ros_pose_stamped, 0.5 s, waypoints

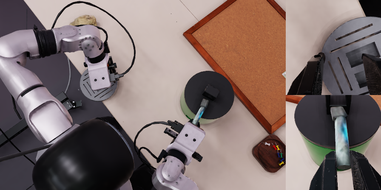R 262 -48 131, 82 32 -47, 36 -93 0, 13. L 160 202 46, -11 -40 -91, -90 43 -8, 35. Camera 97 -49 931, 13 17 -98, 79 -61 0
right_pose: {position: {x: 0.2619, y: -0.0481, z: 0.1311}, orientation: {x: -0.844, y: -0.156, z: -0.504, w: 0.095}}
right_gripper: {position: 0.0128}
left_pose: {position: {x: 0.1603, y: 0.2025, z: 0.0465}, orientation: {x: 0.512, y: -0.832, z: 0.145, w: 0.156}}
left_gripper: {position: 0.0349}

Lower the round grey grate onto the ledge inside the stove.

right_pose: {position: {x: 0.2618, y: -0.0480, z: 0.1311}, orientation: {x: -0.844, y: -0.157, z: -0.504, w: 0.095}}
right_gripper: {position: 0.0000}
left_pose: {position: {x: 0.1487, y: 0.2236, z: 0.0431}, orientation: {x: 0.164, y: -0.978, z: 0.044, w: 0.123}}
left_gripper: {position: 0.0257}
